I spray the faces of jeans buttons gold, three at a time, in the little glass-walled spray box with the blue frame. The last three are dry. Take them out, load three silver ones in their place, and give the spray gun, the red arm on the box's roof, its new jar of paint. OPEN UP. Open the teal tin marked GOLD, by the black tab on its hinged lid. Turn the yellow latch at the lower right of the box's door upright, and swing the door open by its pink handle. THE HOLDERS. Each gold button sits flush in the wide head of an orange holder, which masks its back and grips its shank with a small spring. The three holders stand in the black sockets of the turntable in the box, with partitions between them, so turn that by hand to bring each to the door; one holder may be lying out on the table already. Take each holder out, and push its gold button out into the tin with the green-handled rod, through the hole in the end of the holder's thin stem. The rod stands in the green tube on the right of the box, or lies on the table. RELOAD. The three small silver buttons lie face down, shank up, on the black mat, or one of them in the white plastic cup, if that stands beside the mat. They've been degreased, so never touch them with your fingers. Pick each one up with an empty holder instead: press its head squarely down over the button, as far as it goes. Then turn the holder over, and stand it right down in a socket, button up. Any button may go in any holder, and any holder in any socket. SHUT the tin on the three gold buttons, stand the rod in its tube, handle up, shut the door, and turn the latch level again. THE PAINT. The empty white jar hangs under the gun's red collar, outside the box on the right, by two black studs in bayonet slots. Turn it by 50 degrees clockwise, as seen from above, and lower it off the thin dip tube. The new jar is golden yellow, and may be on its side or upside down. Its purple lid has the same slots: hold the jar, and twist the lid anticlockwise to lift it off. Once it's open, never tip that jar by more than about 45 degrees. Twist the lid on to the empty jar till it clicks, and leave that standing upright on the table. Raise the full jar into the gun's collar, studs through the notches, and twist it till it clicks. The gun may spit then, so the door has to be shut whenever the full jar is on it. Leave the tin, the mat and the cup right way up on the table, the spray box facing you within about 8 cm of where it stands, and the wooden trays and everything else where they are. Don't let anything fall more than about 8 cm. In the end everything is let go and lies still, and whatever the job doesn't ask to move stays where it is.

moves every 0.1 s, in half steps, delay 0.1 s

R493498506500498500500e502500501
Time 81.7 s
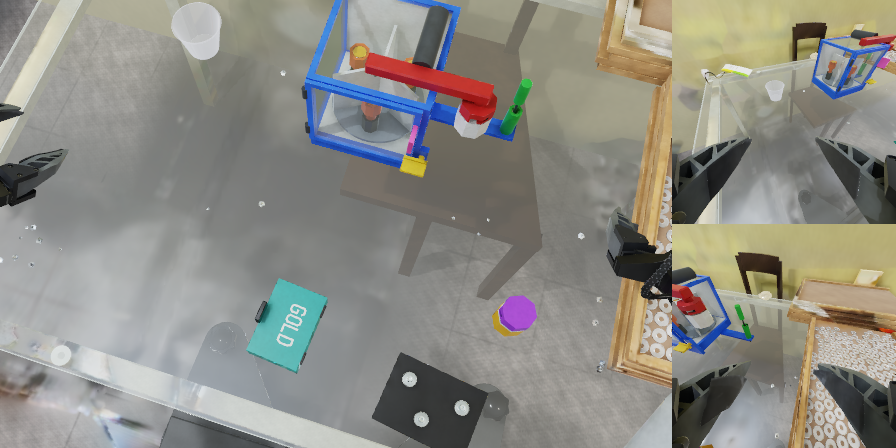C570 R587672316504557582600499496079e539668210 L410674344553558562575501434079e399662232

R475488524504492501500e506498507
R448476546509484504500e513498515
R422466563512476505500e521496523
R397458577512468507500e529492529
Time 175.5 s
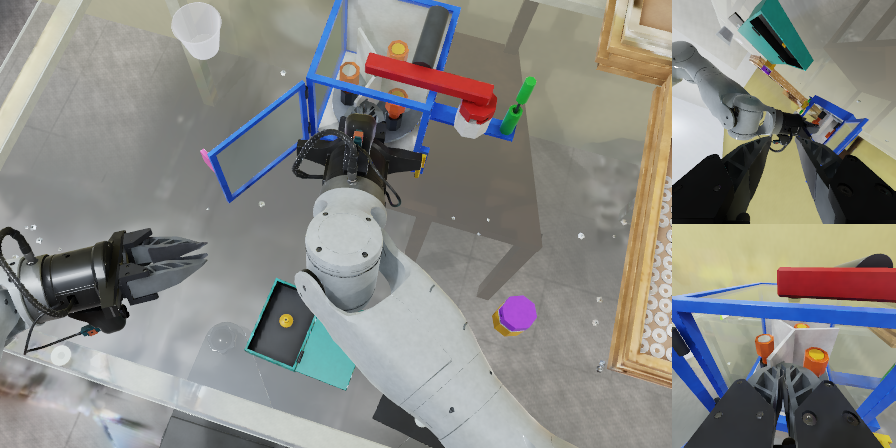C570 R507688361513534593599500486000e547661238 L460680309597501525479561577029e388651219

R476498517
R482498516
R483496513
R492496477
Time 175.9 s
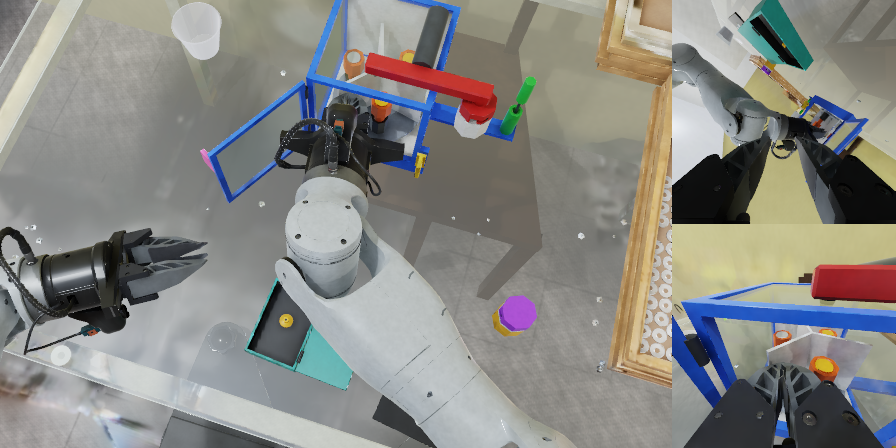C570 R502688364513534593599500486000e543661241 L460680309597501525479561577029e388651219

R502496449
R507504442
R505504465
R515502479500498500540
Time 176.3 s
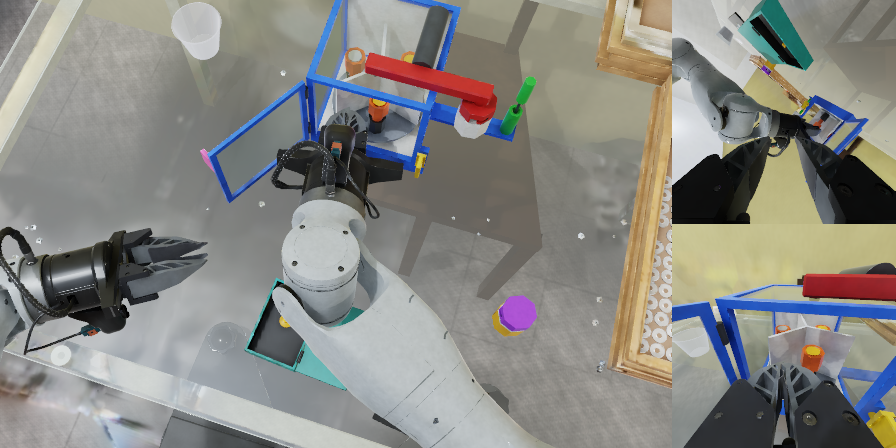C570 R502688356513534593599500486000e546662237 L460680309597501525479561577029e388651219

R526498482500500500540
R529498484500500500531
R524498489500500500512
R521498492
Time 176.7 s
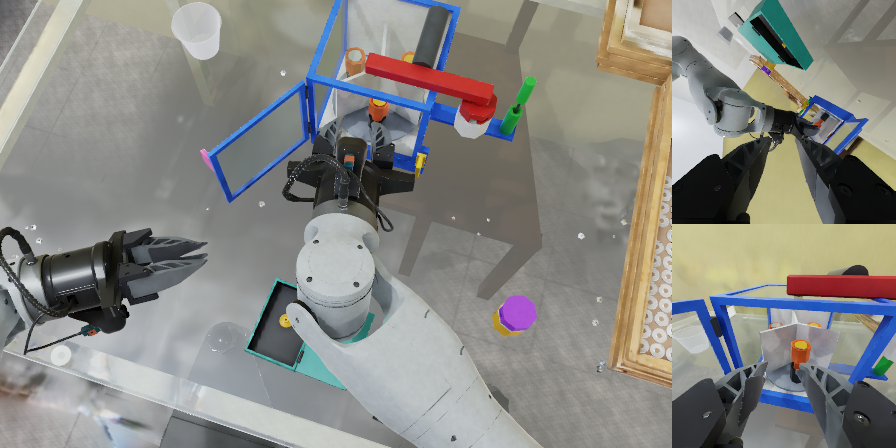C570 R505687353512533593599500487040e549662233 L460680309597501525479561577029e388651219

R517498493
R515498494
R515500494
R513500494
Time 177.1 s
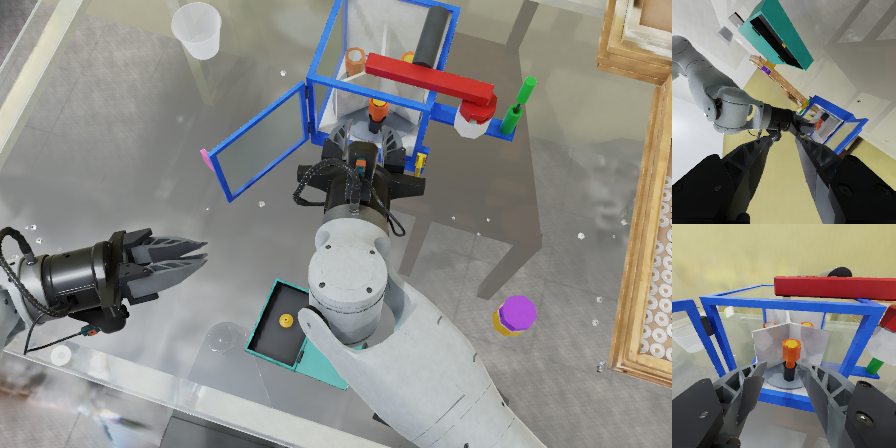C570 R508687351512533593599500487041e552661231 L460680309597501525479561577029e388651219

R513500494
R511498495
R508500498
hold
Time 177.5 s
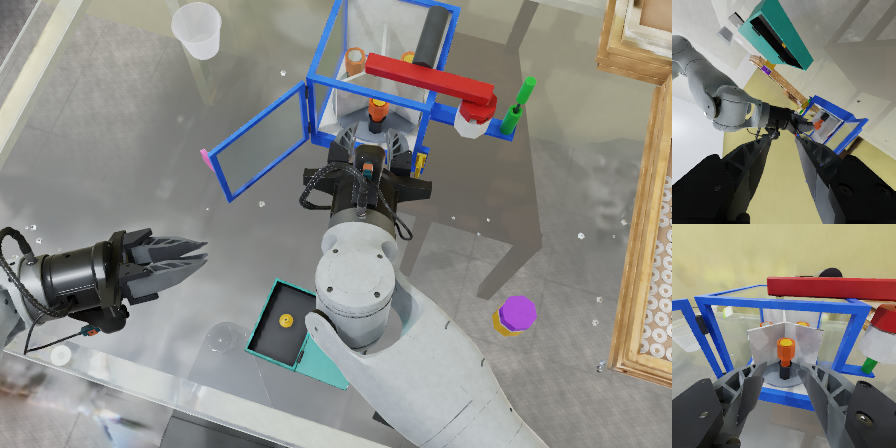C570 R510687350512534593599500487041e553661230 L460680309597501525479561577029e388651219

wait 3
R506502523500502500500
R511504547
R511500561500504500500
R512498557
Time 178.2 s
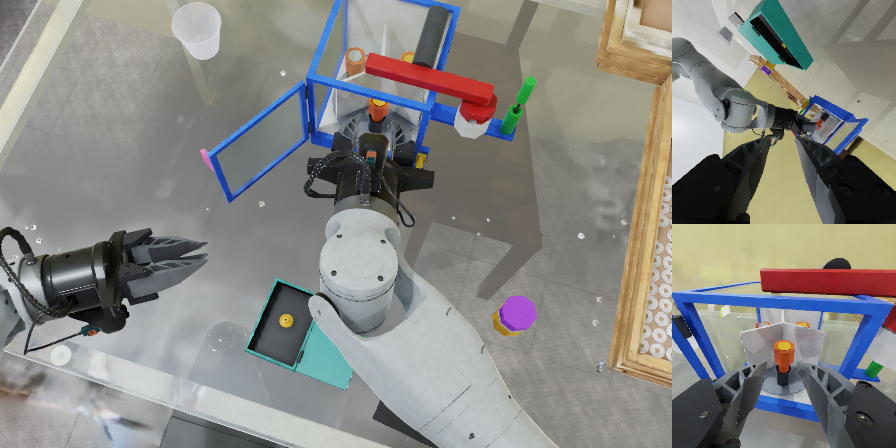C570 R511688356513534593599500486041e552661233 L460680309597501525479561577029e388651219

R505496538
R502494516502502499460
R499496504502502499460
R499496502502500499473
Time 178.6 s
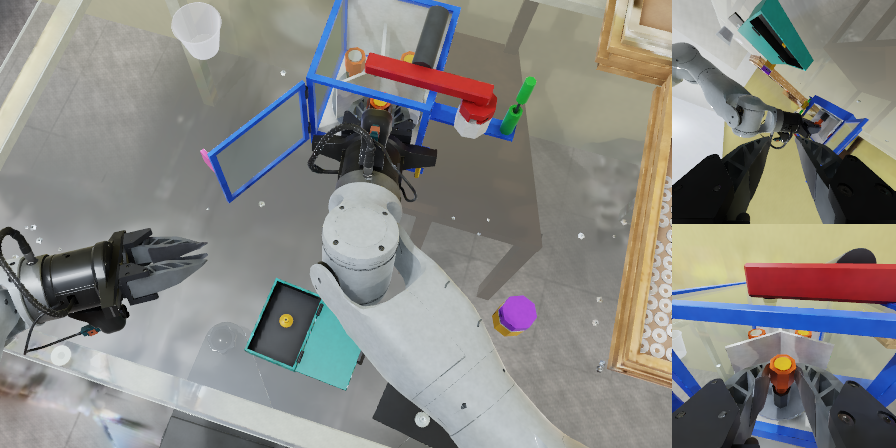C570 R513688362514534593599500485027e550660238 L460680309597501525479561577029e388651219

R499498502500500500475
R498496501500500500475
R498496501500500500475
R498482501
R498468501
R501460502
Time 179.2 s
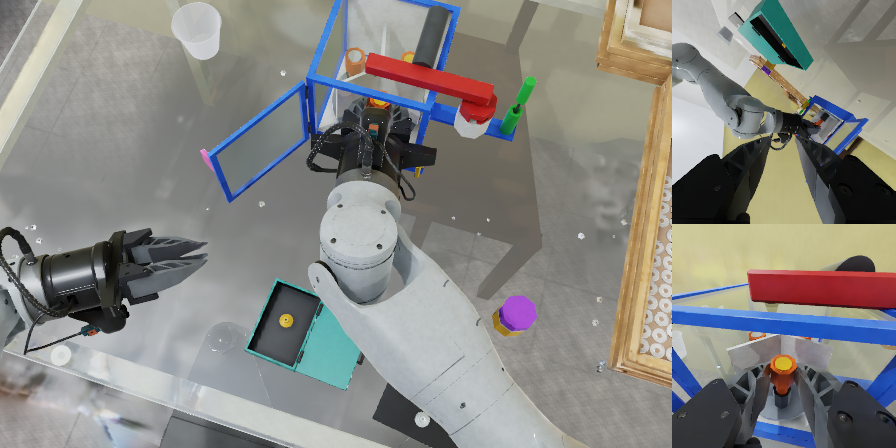C570 R512687362515535593599499485026e550660238 L460680309597501525479561577029e388651219

R502460501
R502466501
R502472501
R504484501
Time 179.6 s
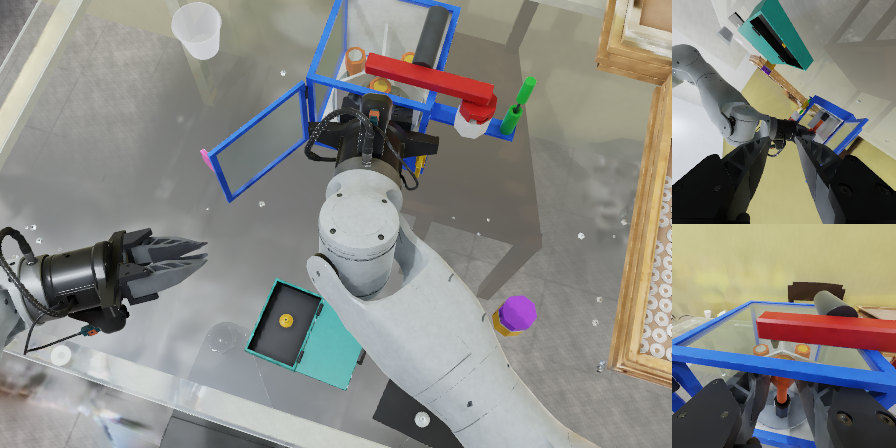C570 R512680362514534593599500485026e550659239 L460680309597501525479561577029e388651219

R504492501
hold
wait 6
R480500481495488512490
R461498463491476521490
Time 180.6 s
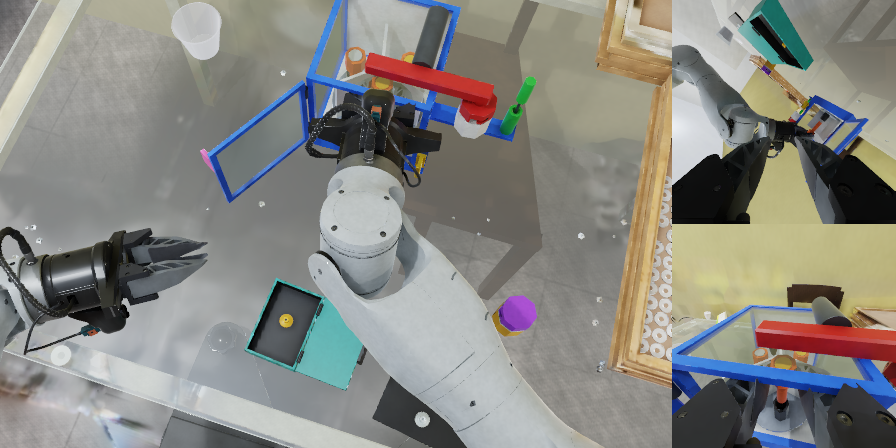C570 R512678361512535593599501486026e551659238 L460680309597501525479561577029e388651219

R453496453490472524490
R453496453488474524490
R453496453488474524490
R455494452488472524490
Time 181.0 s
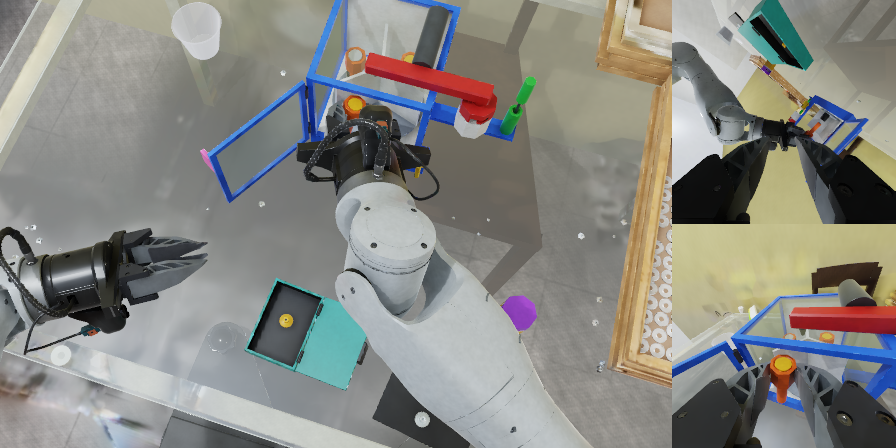C570 R502678353488543590598518505026e557659233 L460680309597501525479561577029e388651219

R455496452488472524490
R458496454488474524490
R456498454488474524490
R456496454488474524490
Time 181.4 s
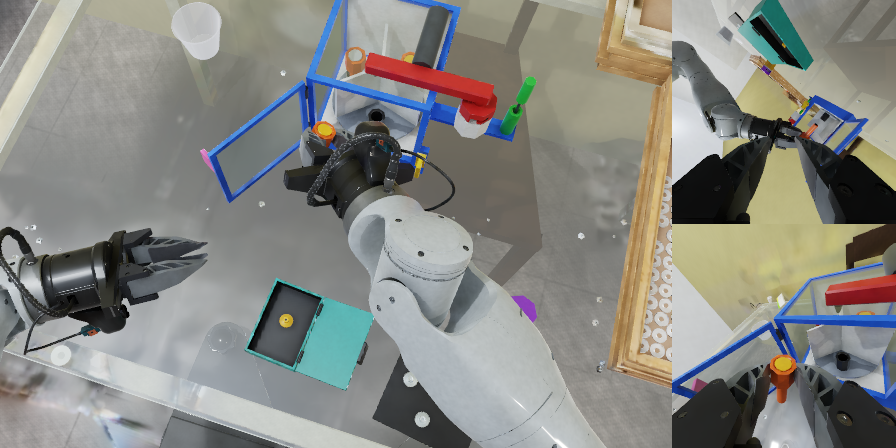C570 R492677343462546580590537522026e562657228 L460680309597501525479561577029e388651219

R456496454488472522490
R456496454488472524490
R458496456488474524490
R458500456488474522490
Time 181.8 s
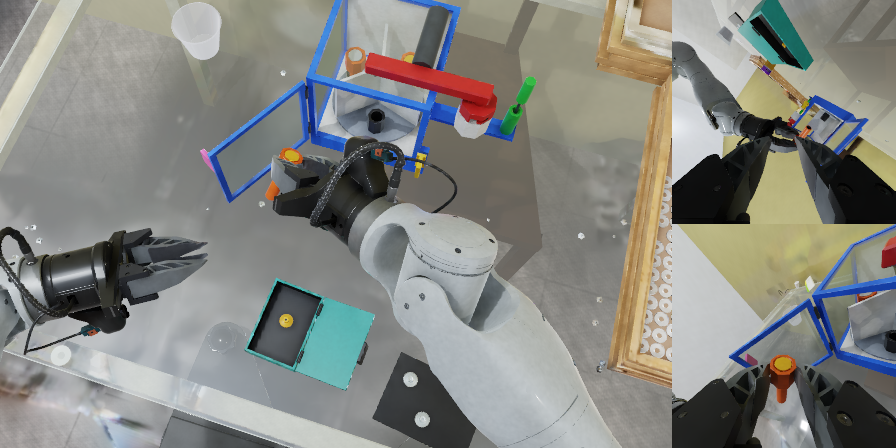C570 R481675333438543566576554535026e565656226 L460680309597501525479561577029e388651219

R461500459488476522490
R467500466490480517490
R471502471492484515490
R482502482494490508490
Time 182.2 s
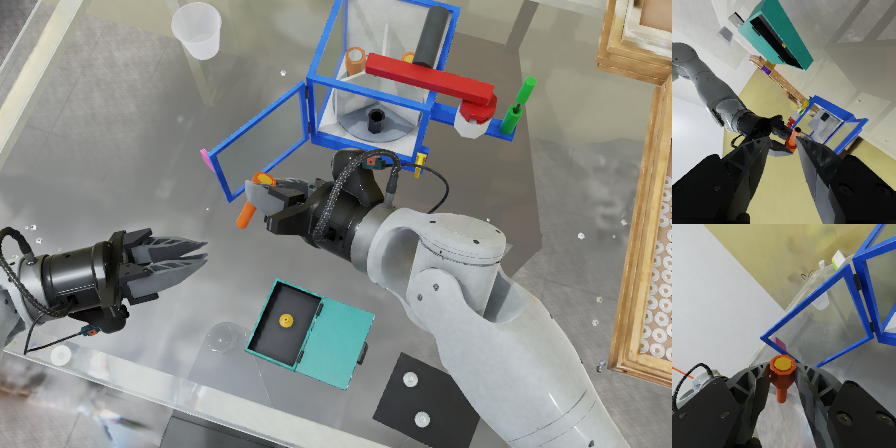C570 R474674325423537552561567542026e566655226 L460680309597501525479561577029e388651219

R486502487495492505490
R481498485496490509490
R481500485496490509490
R486502487495492505490
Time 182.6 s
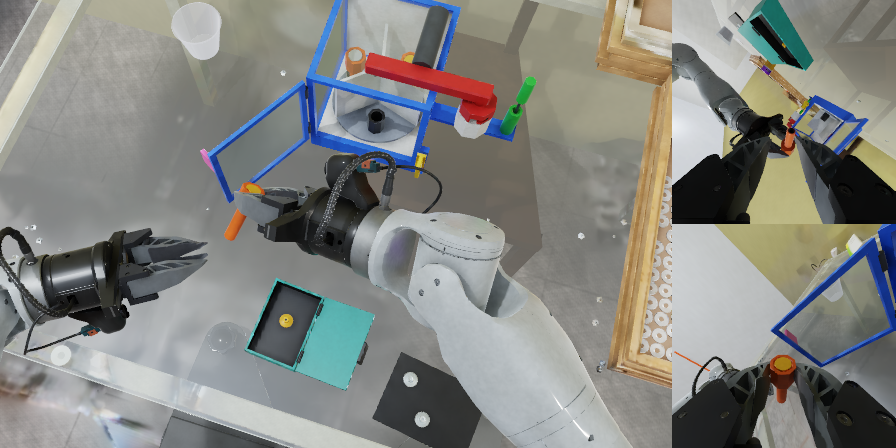C570 R472674322418535546555571543026e566655227 L460680309597501525479561577029e388651219

R487500489497494505490
R487498489498494507490
R487500489497494505490
R487500491497496505490
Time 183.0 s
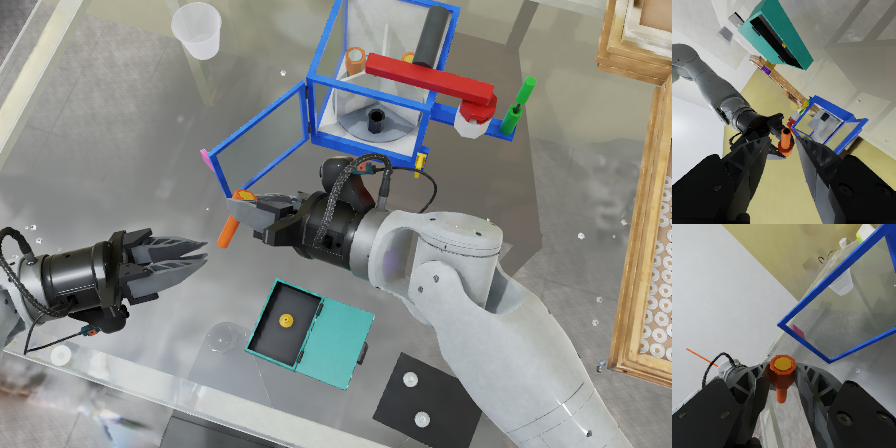C570 R469674320415533541550574544026e566655227 L460680309597501525479561577029e388651219

R487498491497496505490
R492500494
R495502495
R495500497
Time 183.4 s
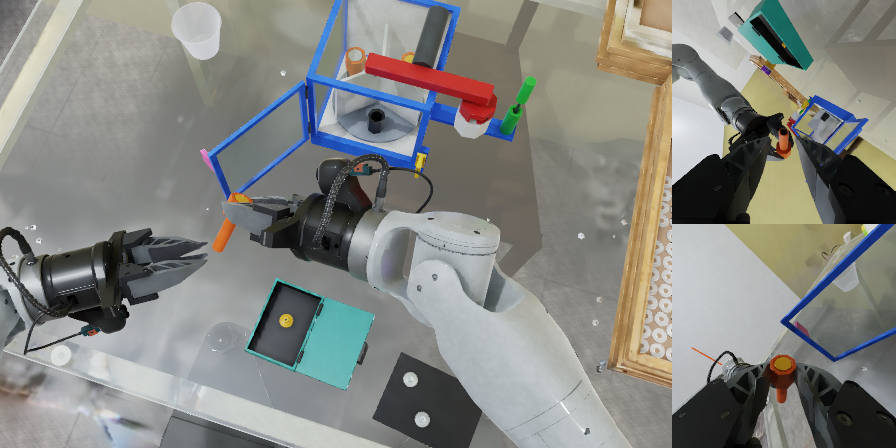C570 R468674319414531539548576544026e566655228 L460680309597501525479561577029e388651219

R495500497
hold
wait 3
R495502497
R489502497
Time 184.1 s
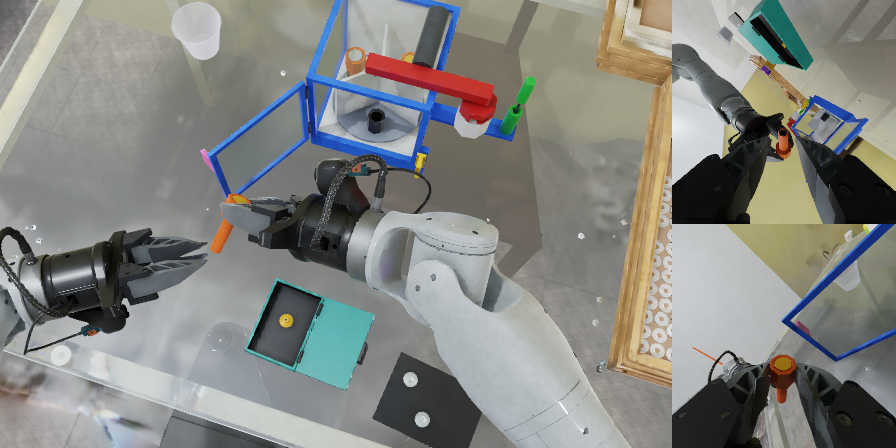C570 R468674319413531539547576544026e566655228 L460680309597501525479561577029e388651219

R487502497501500498490
R489500499
R491498496
R491500498
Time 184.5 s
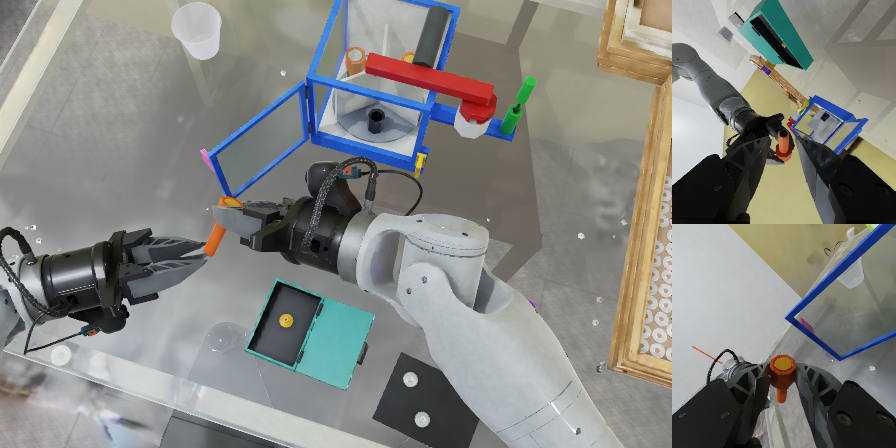C570 R465674318413532539548576545026e565656228 L460680309597501525479561577029e388651219

R493500498
R494500500501500498490e505494509
R491500498e505494509
R494500500
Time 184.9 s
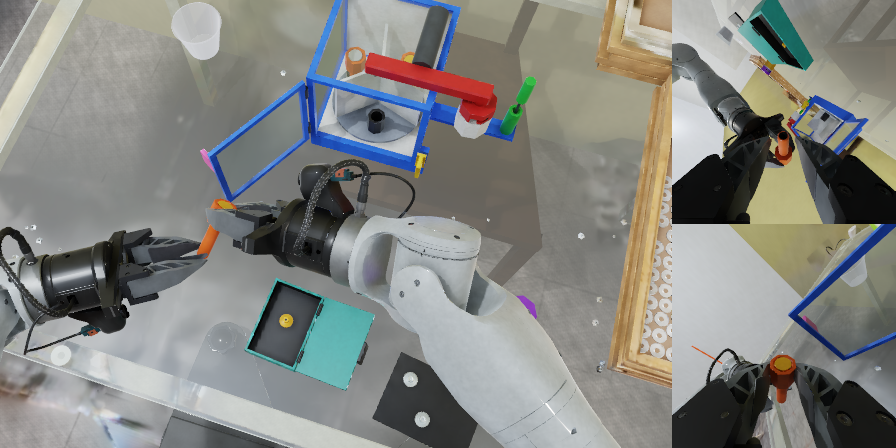C570 R463674317413532538548575545026e564656228 L460680309597501525479561577029e388651219

R494500500
R492498500
R489498499501500498490
R491498498
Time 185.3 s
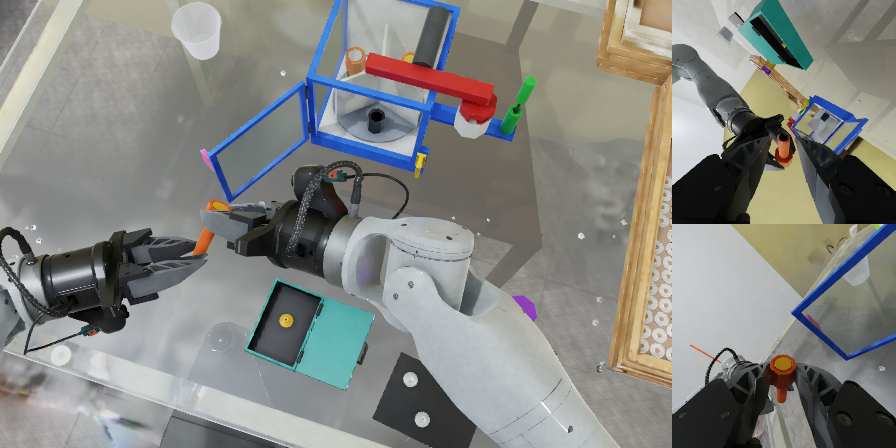C570 R462674317414533538549575545026e564656229 L460680309597501525479561577029e388651219

R493498498
L500500500500500500471
L500500500500500500471
L500500500500500500484
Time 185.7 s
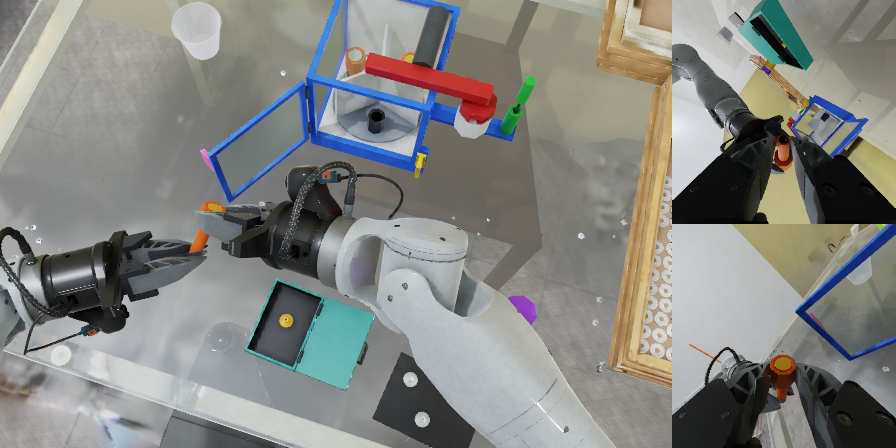C570 R461674316414533538549575545026e564656229 L460680309597501525479561577016e388651219

L500500500500500500487
L500500500500500500487
L500500500500500500487
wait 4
R501500502500500500517
R501500502500500500517
R500500500500500500515
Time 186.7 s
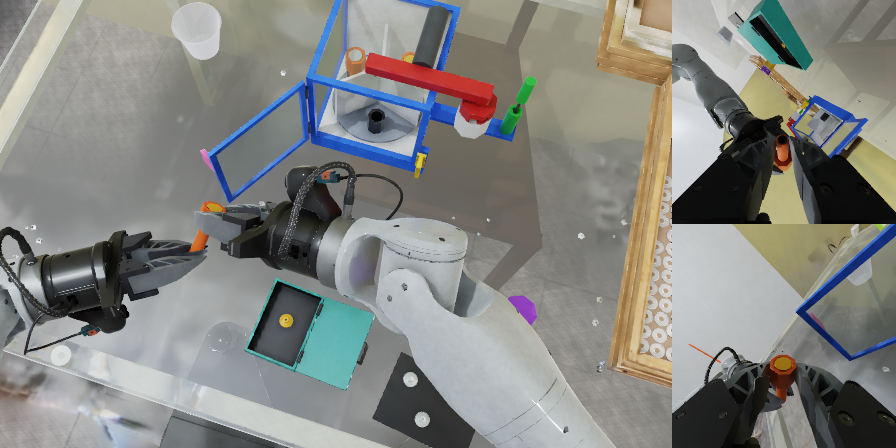C570 R461674316414533538549574546034e564656229 L460680309597501525479561577014e388651219

hold
hold
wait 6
R521492492e519490493
R559478475e553470473
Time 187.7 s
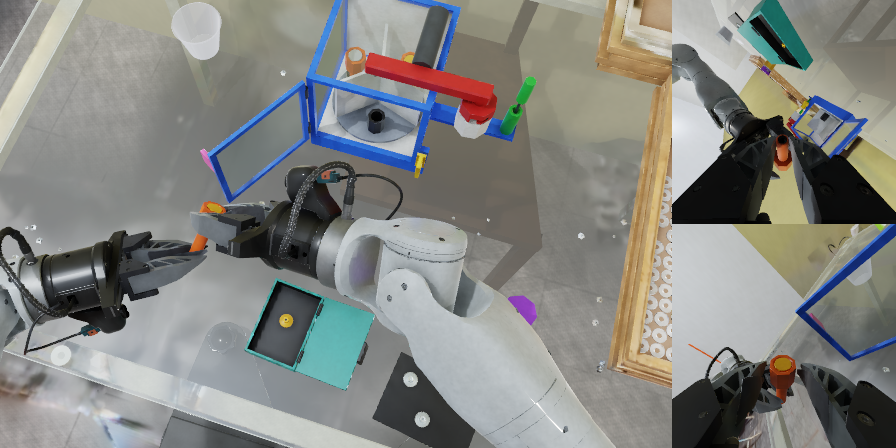C570 R461674316414533538549574545042e565655229 L460680309597501525479561577014e388651219

R569474472e561462466
R540486487e532478481
R510496497
hold
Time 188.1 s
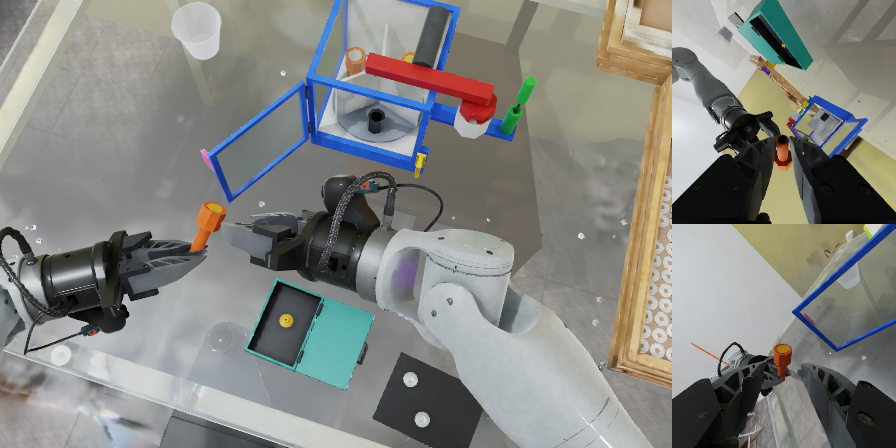C570 R470671312414534538549574546042e573650225 L460680309597501525479561577014e388651219

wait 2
R525510516503504495500e508492500
R590538554512514482500e529474494
R681564597524528466500e554450485
R767568614534534451500e570426474
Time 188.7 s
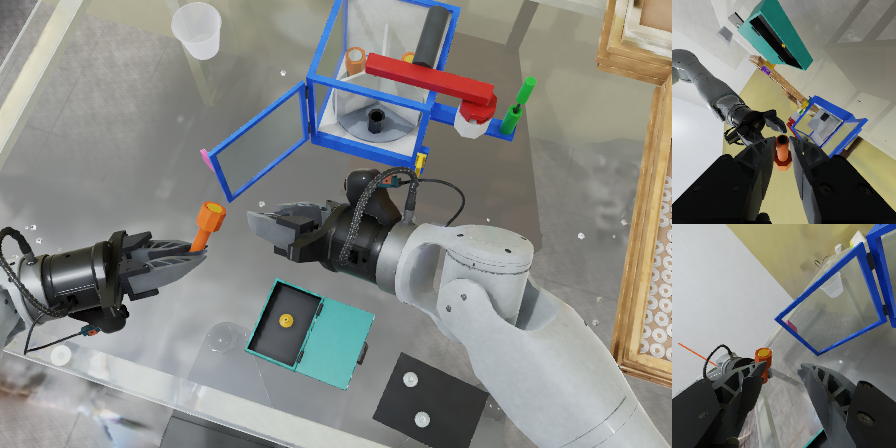C570 R482675319419537546558567547042e576647223 L460680309597501525479561577014e388651219

R821550601541530439500e573410465
R708522554524516460500e543442477
R706502529520512461500e537442475
R746486516525508449500e538430466
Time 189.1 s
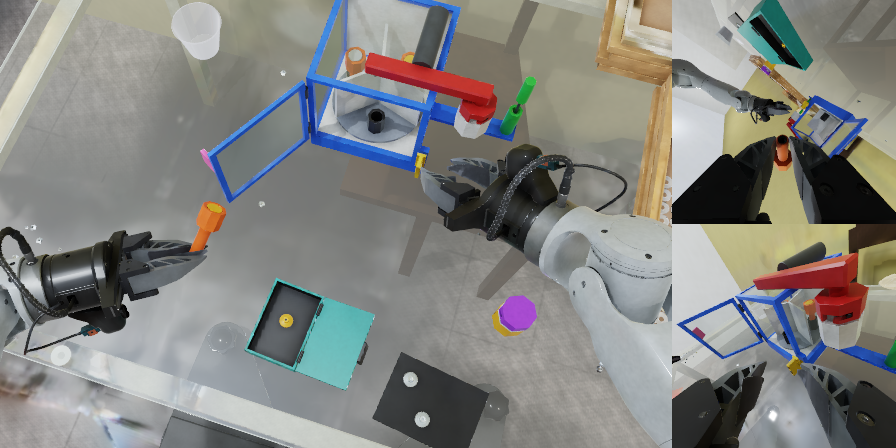C570 R532683335443547567582532548042e588633218 L460680309597501525479561577014e388651219

R771482505522512444500e537424461
R666478493511506464500e520452476
R569490493502502485500e507480490
R512496499
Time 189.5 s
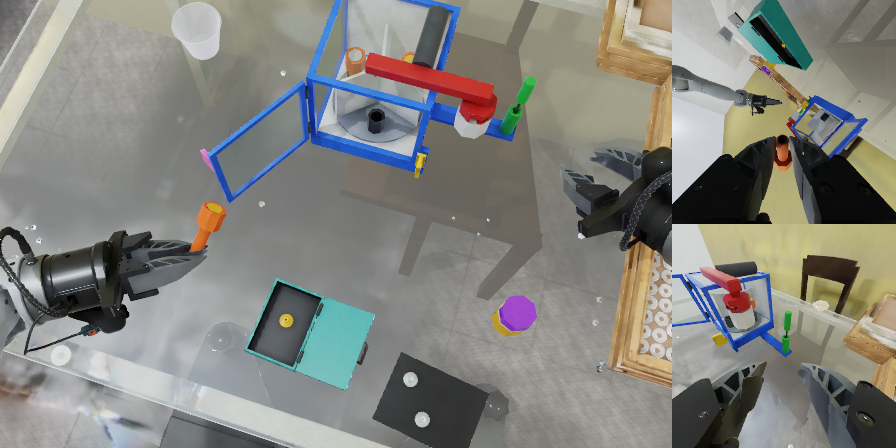C570 R572680336461553575589501546042e593622212 L460680309597501525479561577014e388651219

hold
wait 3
R492500529501502502500e494514523
R463504589e479538579
R428502637e460546625
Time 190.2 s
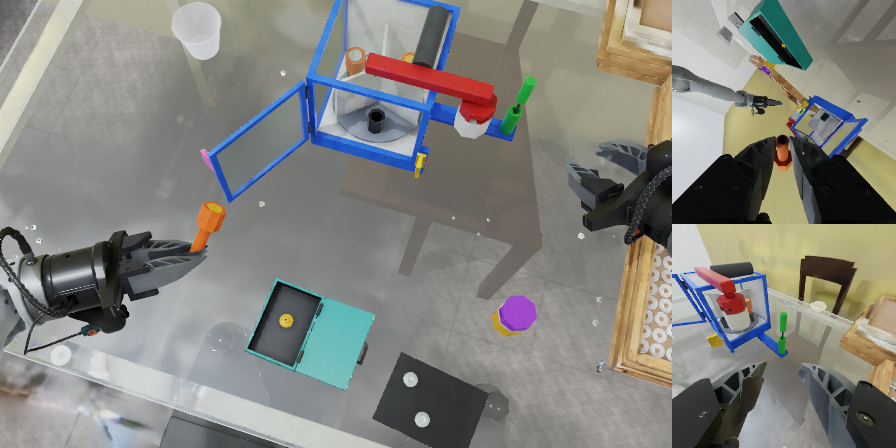C570 R572680340462553576589500545042e592624216 L460680309597501525479561577014e388651219

R424490621502496499500e461528613
R459488561e479508558
R492496517
R502504499
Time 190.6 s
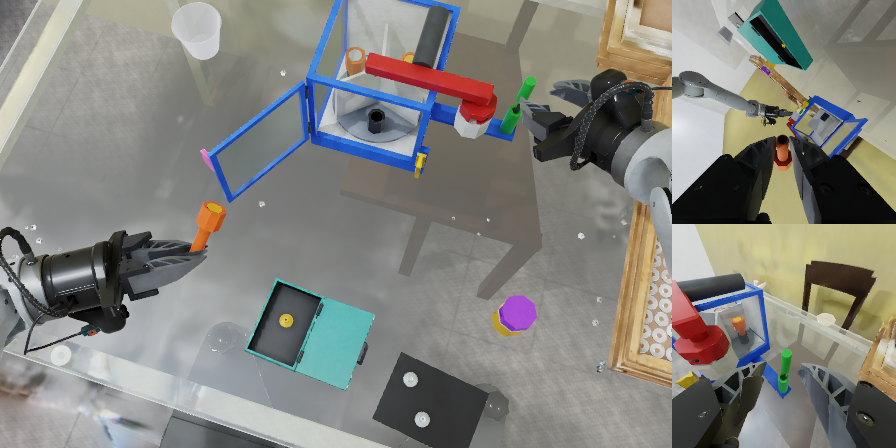C570 R561679358461552576589500546042e587629232 L460680309597501525479561577014e388651219

R498504499
R498504499
R498504499
R498504499
hold
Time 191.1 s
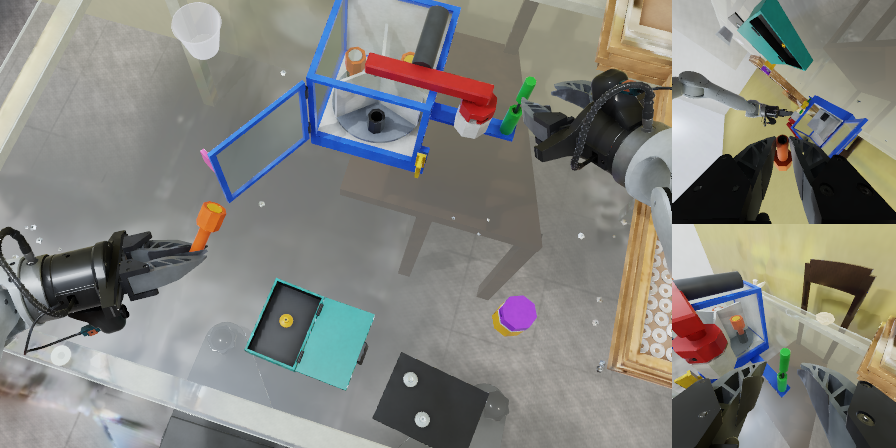C570 R561680358461553576589500546042e587629233 L460680309597501525479561577014e388651219

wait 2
R496506509500500500490 L506502498488496503490
R493512519500500500490 L510504497476494505490
R492512523500500500494 L509500495476496503490
R490510524 L509502495476496505490
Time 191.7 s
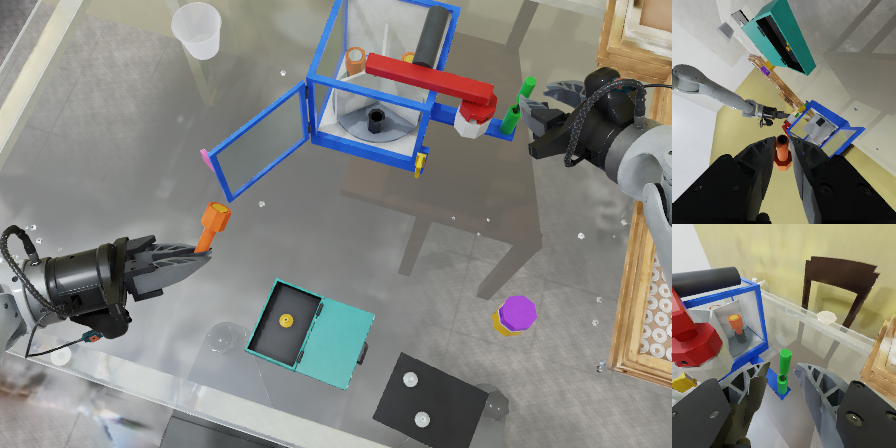C570 R560682360461553575589500546034e586630235 L461681309596506527476568569014e388651217

R491512526 L511502495474494505490
R492512523 L511500495476494505490
R496504514501500502467 L511502495470494504490
R499498504501500502467 L513502496464492506490
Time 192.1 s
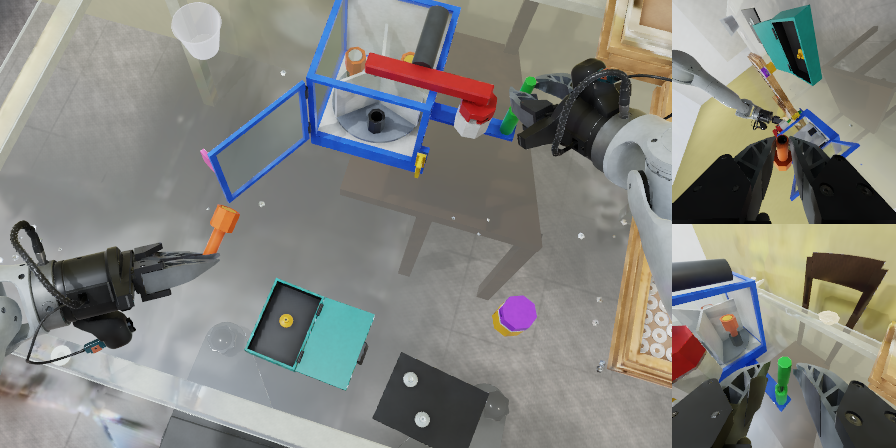C570 R559684364461553575589500546033e583631239 L463682308595513529472578556014e388650214

R502496501502500499481 L515502496464492506490
R502496501502500499488 L515500494464492506490e508502492
R502498501502500499488 L515500496464492506490e511506495
R502498501500500500488 L518504491463494508490
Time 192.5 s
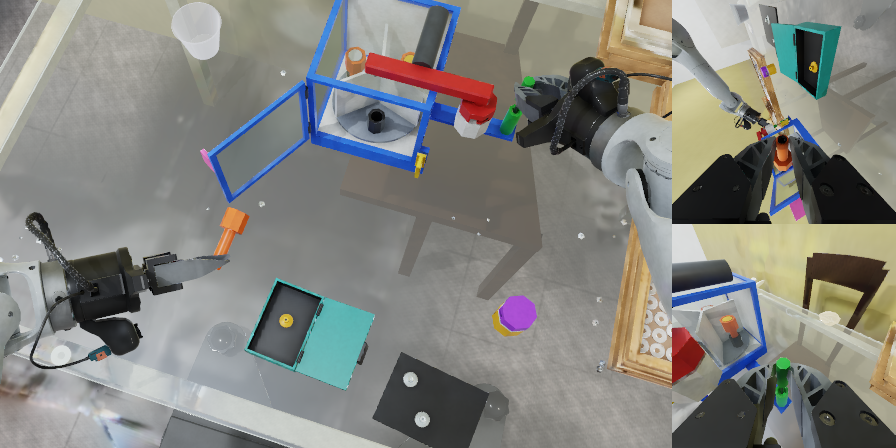C570 R558684365461553575589500546014e583631240 L466684307592527529465590527014e392651212

L517500495464492506490
L518502491464496506490e465486522
R502486499 L516506489471498506490e461482525
R502476499 L512504492479498506490
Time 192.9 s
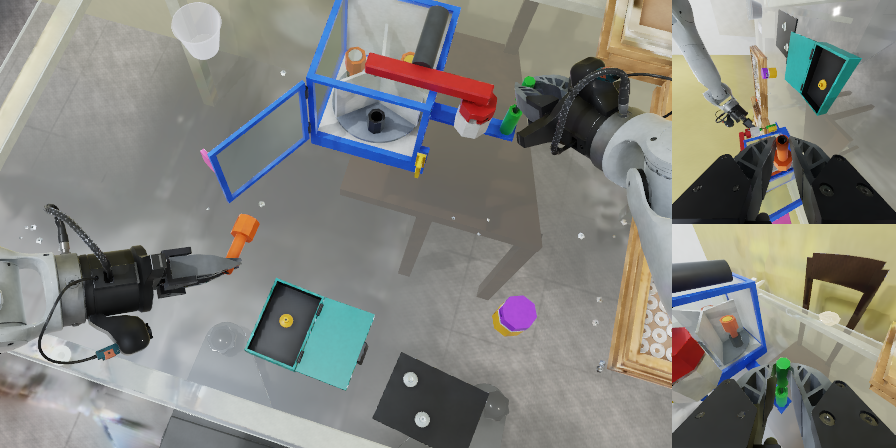C570 R558684365461553575589500546014e583631240 L469684306589538525461592500014e389649214

R502468501 L510504493480498503490
R501470502 L509502495482498503490e452470534
R501468502 L510502497483496505490e440460544
R500468500 L509508489481498505490
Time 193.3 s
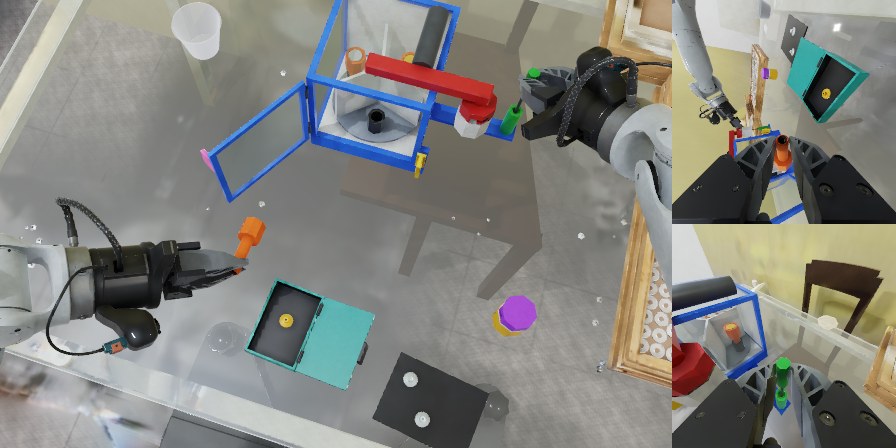C570 R558679365461553575589500546014e584629239 L471685306587543522459590486014e382646219

R502466501 L509506489478498504490
R502470501 L509504495483498505490e471478537
R501470502 L510502497485498504490e472478539
R500468500 L509504493482498503490
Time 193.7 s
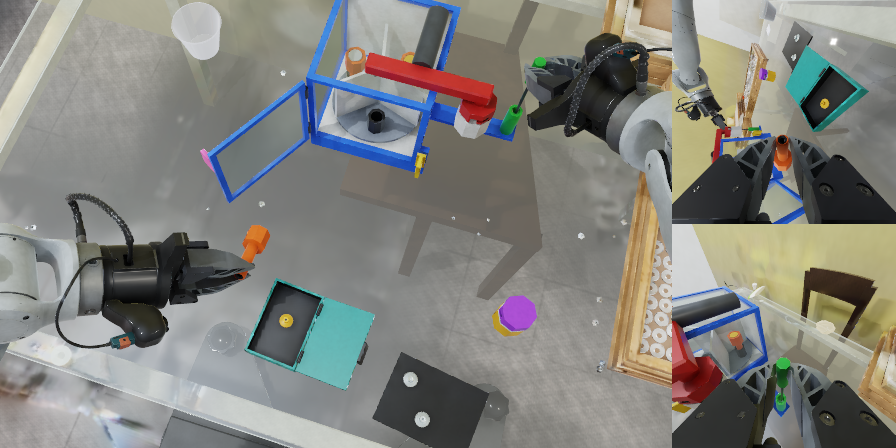C570 R558673365461553575589500546014e585628238 L473686304585549518457586472014e375641226

R500466500 L509502493482498503490
R502466499 L507502496483498505490
R501476502 L506500498488500503490
R501488502 L510502497480498503490
